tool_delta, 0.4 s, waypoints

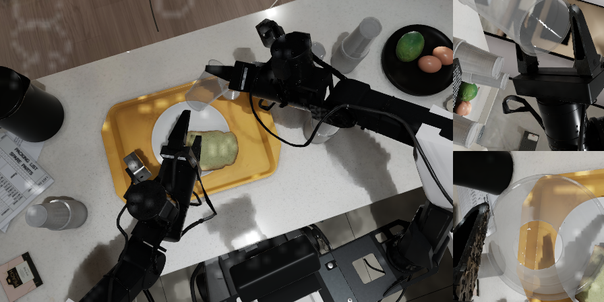R -8 612 258, -78 49 39, 59 77 22, 66. L -60 597 145, 21 25 95, -13 -95 28, 90. Camera 865, 0 99 17, 100 0 0

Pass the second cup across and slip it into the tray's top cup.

R531543517476501448498 L474494503501506500501
